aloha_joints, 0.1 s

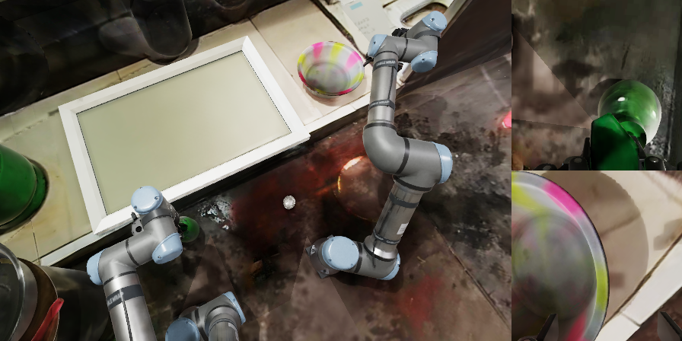R joints -128 -132 -45 -89 109 12, 598 -828 269, 26 22 -94, -72 -61 -34, 88. L joints -89 -71 -115 -89 92 -96, 328 188 258, -10 4 -99, 99 11 -9, 36. Camera 73 1 1263, 31 -15 -94, -44 -90 0
[-1.558, -1.240, -2.005, -1.560, 1.608, -1.669, 0.42, -2.235, -2.300, -0.781, -1.562, 1.910, 0.216, 1.00]

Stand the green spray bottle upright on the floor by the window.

[-1.683, -1.277, -1.993, -1.537, 1.610, -1.671, 0.00, -2.235, -2.300, -0.781, -1.562, 1.910, 0.216, 1.00]
